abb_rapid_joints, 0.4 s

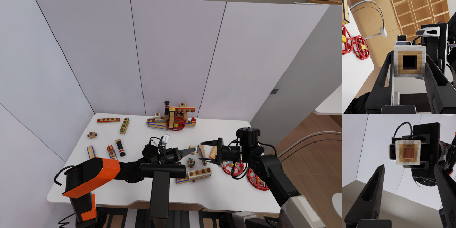R joints 10 72 -70 36 56 126, 204 -153 281, 28 88 -38, -94 17 -29, 59. L joints -64 104 -53 -56 -6 -70, 215 -117 263, 35 -93 6, -31 -5 95, 31. Camera -100 -13 808, 70 -1 -72, 3 -100 4
T_ROB_R: MoveAbsJ [9.7,71.6,-70.3,36.3,55.6,126.3], vmax, fine, tool0;
T_ROB_R: g_MoveTo 58.9;
T_ROB_L: MoveAbsJ [-64.3,103.5,-53.0,-56.4,-6.0,-70.1], vmax, fine, tool0;
T_ROB_L: g_MoveTo 31.1;

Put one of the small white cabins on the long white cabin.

T_ROB_R: MoveAbsJ [14.4,71.4,-65.8,27.2,51.9,131.4], vmax, fine, tool0;
T_ROB_R: g_MoveTo 59.2;
T_ROB_L: g_MoveTo 0.5;
